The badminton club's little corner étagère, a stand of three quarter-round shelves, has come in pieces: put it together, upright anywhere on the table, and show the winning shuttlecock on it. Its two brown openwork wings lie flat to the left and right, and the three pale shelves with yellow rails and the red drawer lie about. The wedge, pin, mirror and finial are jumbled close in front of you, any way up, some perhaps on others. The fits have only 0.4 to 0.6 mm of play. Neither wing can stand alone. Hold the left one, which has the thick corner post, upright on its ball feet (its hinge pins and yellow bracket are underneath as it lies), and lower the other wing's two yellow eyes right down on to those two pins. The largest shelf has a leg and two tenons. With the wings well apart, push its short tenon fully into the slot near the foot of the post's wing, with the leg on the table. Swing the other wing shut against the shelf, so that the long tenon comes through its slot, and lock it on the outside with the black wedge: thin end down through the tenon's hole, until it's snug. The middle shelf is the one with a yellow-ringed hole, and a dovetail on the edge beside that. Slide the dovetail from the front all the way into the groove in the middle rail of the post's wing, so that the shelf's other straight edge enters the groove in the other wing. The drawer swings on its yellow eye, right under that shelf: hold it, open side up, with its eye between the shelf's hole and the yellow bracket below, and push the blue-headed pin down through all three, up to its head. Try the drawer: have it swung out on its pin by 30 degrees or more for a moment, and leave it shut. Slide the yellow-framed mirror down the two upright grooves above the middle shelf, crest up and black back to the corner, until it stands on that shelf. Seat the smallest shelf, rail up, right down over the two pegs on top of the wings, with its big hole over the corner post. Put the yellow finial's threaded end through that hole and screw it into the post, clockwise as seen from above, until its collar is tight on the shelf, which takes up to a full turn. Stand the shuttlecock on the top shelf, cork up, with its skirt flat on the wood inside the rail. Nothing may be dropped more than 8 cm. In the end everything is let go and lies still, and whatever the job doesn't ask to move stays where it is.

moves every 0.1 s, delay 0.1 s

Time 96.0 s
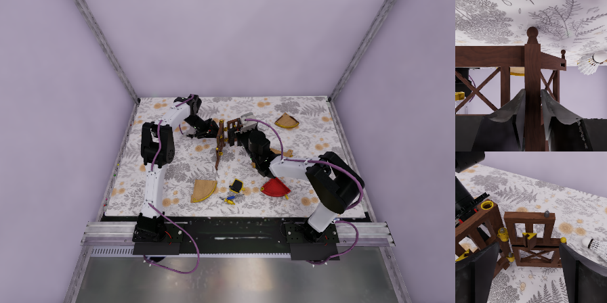C559 R506673385460507591592500540063 L489699391562577487522500598018

R515517480491489488461
R516526480488485484489
R521533482486483480493
R522536480484481477500
R523537476483479477500
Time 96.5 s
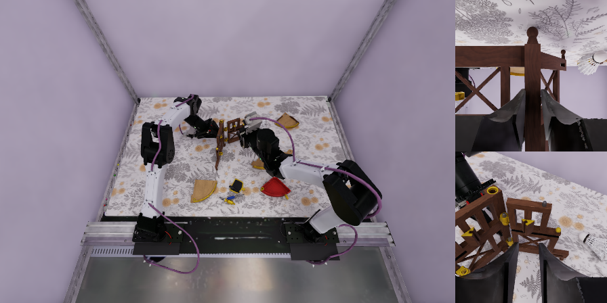C559 R511673382449519584585494553025 L489699391562577487522500598018

R522535473482477477500
R521529473483476479500
R521523473483476480500
R521521472484475481500
R523521469483475481500
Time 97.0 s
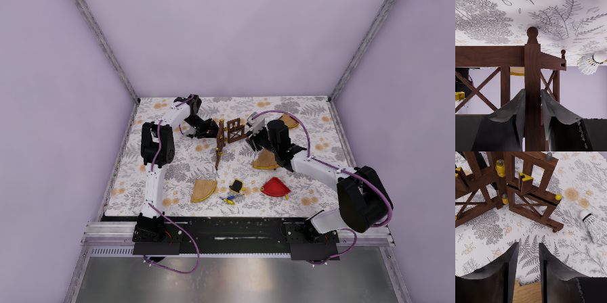C559 R519681377439544566569487572025 L489699391562577487522500598018

R524522468483475481500
R525522466482475481500
R525522466482475481500
R525526465480475481500
R527530464478475481500
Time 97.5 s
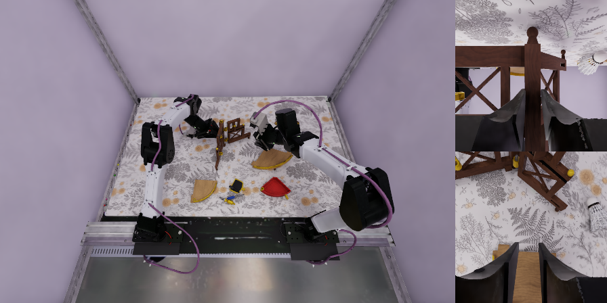C559 R528681373437563545546484587025 L489699391562577487522500598018

R528532461477476481500
R528529460477476482500
R528525459477476482500
R527522460477476483500
R528521460477476484500
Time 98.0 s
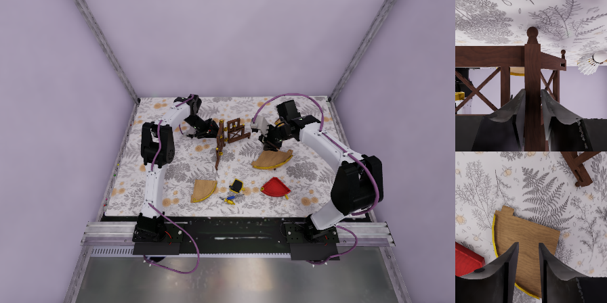C559 R536686369445581519521492597025 L489699391562577487522500598018

R529520459476476484500
R531518459476477483500
R531516461477478483500
R530514462478480483500
R525511465481485487500
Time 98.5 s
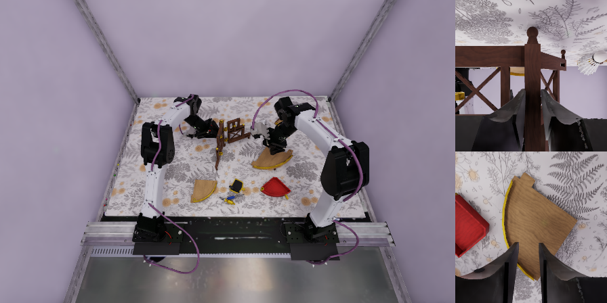C559 R543690364458590493497506600025 L489699391562577487522500598018

R522510468483487488500
R519509471484488489500
R516511473485491491500
R512513474486493493500
R510514473487495494500
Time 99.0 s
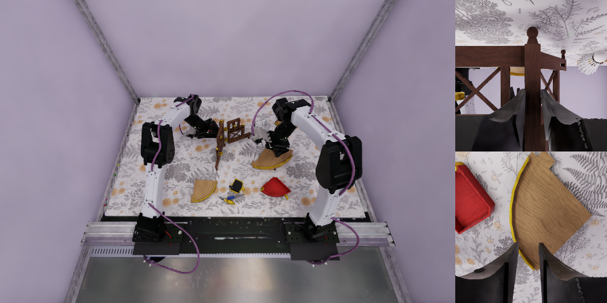C559 R547692362468593484486512598025 L489699391562577487522500598018

R509514473487496495500
R508516471487497495500
R508517471486497496500
R507515472487498496500
R506512475488498496500
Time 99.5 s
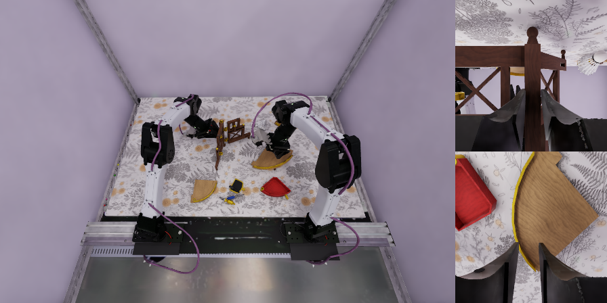C559 R548694361469594482485513598025 L489699391562577487522500598018

R506510476488498497500
R506510476488498497500
R505510476488498497500
R505508476489499497500
R504504480491499497500
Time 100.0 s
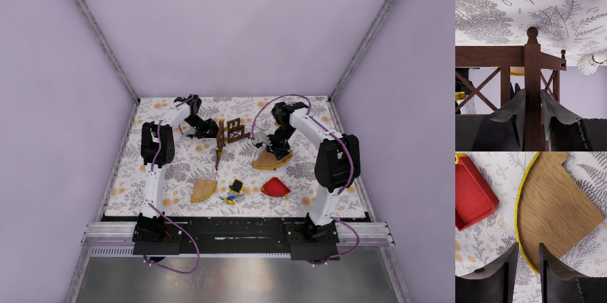C559 R549696360471593479484517597025 L489699391562577487522500598018

R502500486494499498500
R501498492497499499500
R500499496
hold
hold
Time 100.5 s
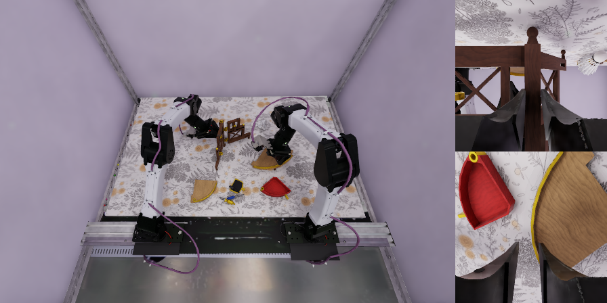C559 R550697355473592472484524596025 L489699391562577487522500598018

hold
hold
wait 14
R498506500
R496511500501501501500
R495514500
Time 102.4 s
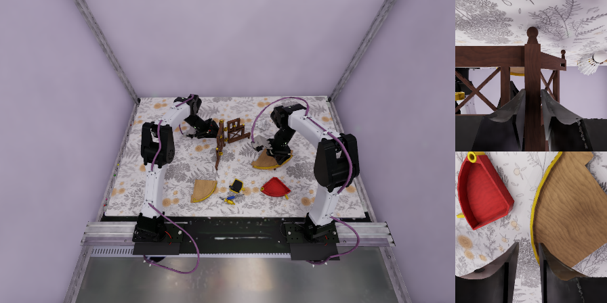C559 R550698355473592472483524596025 L489699391562577487522500598018

R495511501
R495508502
R496507501
R497508498
R497506498
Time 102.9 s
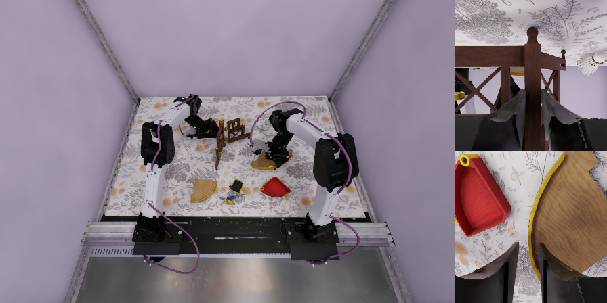C559 R549702354473592473482523596025 L489699391562577487522500598018

R497506498499502501500
R497505498
R497504498
R497503498
R497500500
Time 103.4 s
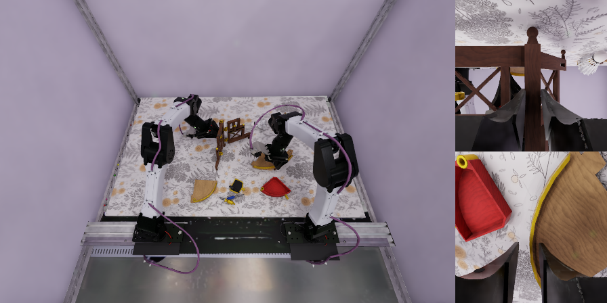C559 R549705353473592472482524595025 L489699391562577487522500598018

R497499500
R497499500
R497499500
R497499500
R497499500
R497499500
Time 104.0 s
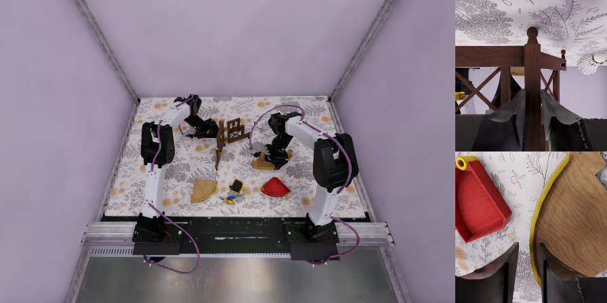C559 R549705353473592472484524596025 L489699391562577487522500598018

R498499500
hold
hold
hold
hold
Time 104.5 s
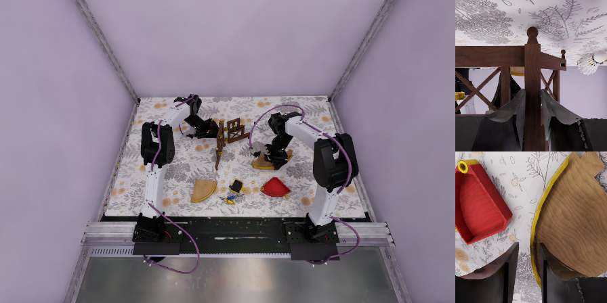C559 R548705353472592472484524596025 L489699391562577487522500598018

hold
R500500501500500499475
R500500501500500499475
R500500501500500499485
hold
hold
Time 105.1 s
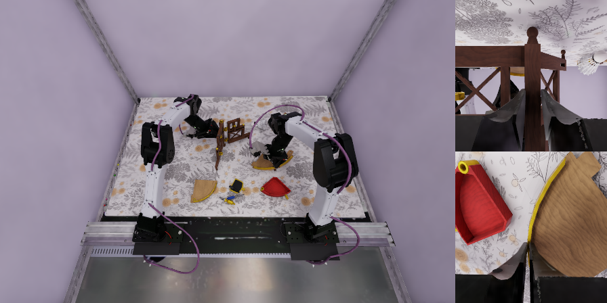C559 R548705353472592472484524596004 L489699391562577487522500598018

hold
hold
hold
R502500501
R502500500
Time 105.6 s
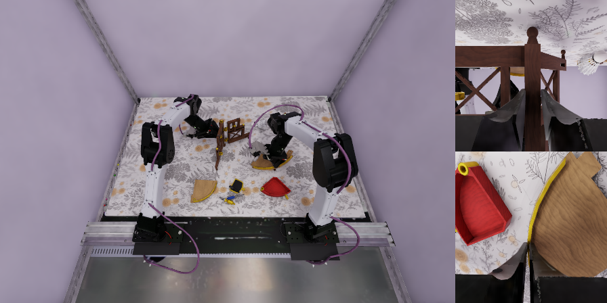C559 R547705353472592472484524596004 L489699391562577487522500598018

R502500500
R502500500
hold
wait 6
R501494498
R501489497499500499497
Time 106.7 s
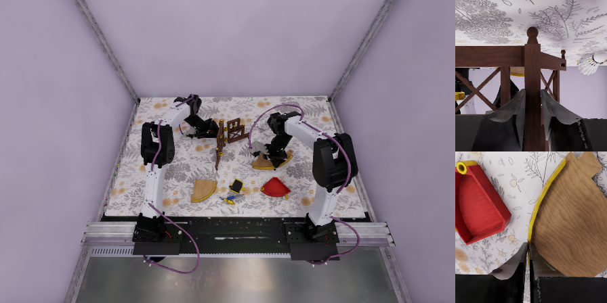C559 R548705353472592472484524596004 L489699391562577487522500598018

R501483497
R499479499500500501497
R495478494502497503497
R491477489503494506497
R485476482506490508497
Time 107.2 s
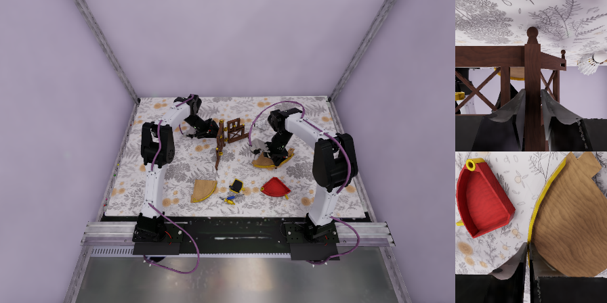C559 R548700353474592471484526595004 L489699391562577487522500598018

R480472477508486511497
R473474477509483514497
R469480480509482515497
R462492493508483515497
R456503504507483515497
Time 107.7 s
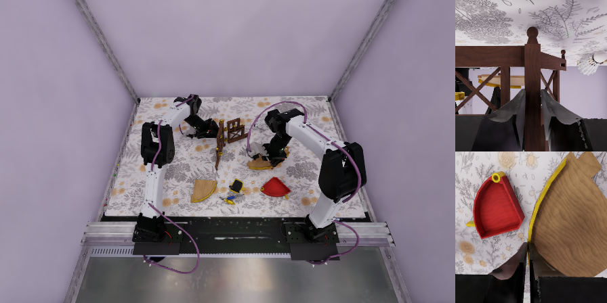C559 R541693347470592474467515593004 L489699391562577487522500598018

R463505508507488513497
R463509514506489512497
R463510518506491511497
R461510519506491511497
R460510518506491511497
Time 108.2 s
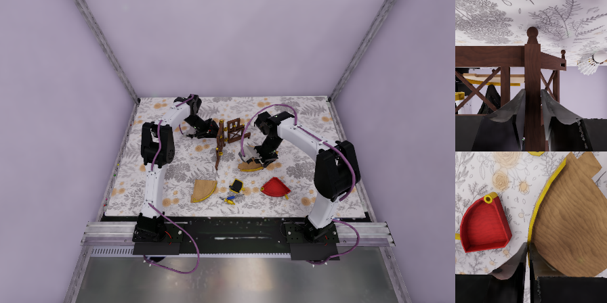C559 R532696349468591473456511589004 L489699391562577487522500598018

R463508516506491511497
R465506515505492511497
R472502513505493510497
R473502511504494510497
R474502509504495509497
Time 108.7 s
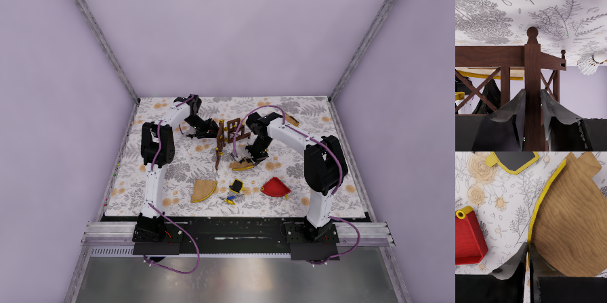C559 R524701354466590473450506586004 L489699391562577487522500598018

R474502508504495509497
R477501506503495508497
R478500506503496508497
R479499507503497508497
R478500507503497508497
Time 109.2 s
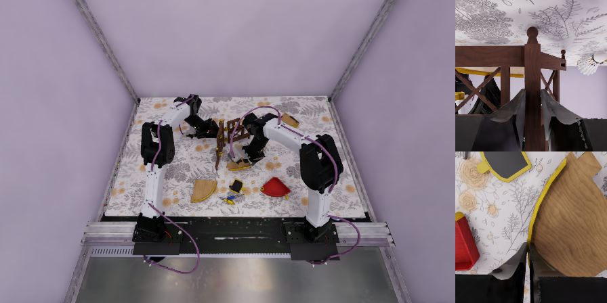C559 R520703355465590473448505585004 L489699391562577487522500598018

R478501507502497507497
R478501507502498507497
R480500506502498507497
R483498504502498507497
R485497503502499507497
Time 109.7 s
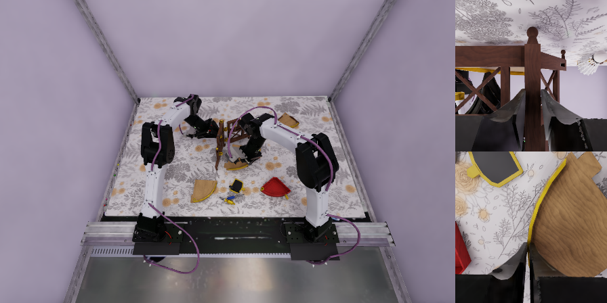C559 R518704356465590473446505584004 L489699391562577487522500598018

R486496503502499507497
R486496503502499507497
R486496502501499507497
R488496502501499506497
R491497501501499504497
